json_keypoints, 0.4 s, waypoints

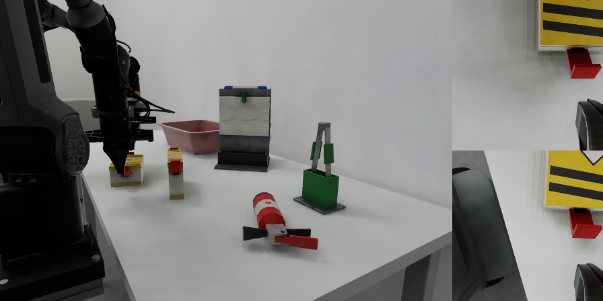R 144 -79 66, 9 24 -97, 93 -36 0, 0. L 227 127 66, -10 -25 -96, -93 37 0, 0. Camera -6 -723 243, 53 82 -22, 84 -55 0
{"right": {"points": [133.3, -107.7, 181.8, 134.8, -75.7, 65.8, 153.5, -83.0, 65.7]}, "left": {"points": [238.3, 156.7, 181.6, 217.4, 130.7, 65.9, 236.0, 123.4, 65.9]}}

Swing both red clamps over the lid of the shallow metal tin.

{"right": {"points": [140.7, -94.2, 158.3, 141.9, -62.0, 42.2, 161.0, -69.5, 42.1]}, "left": {"points": [233.9, 144.8, 159.1, 213.1, 119.1, 43.3, 231.7, 111.7, 43.3]}}
